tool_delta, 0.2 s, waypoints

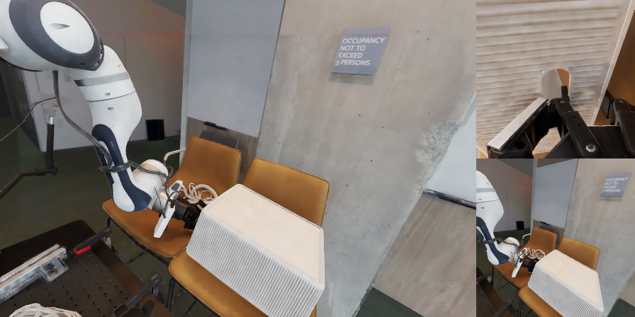R -28 474 560, 93 37 -4, -36 93 7, 39. Camera 541, 5 33 94, 99 -14 0

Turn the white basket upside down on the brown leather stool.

R489519509503497504461
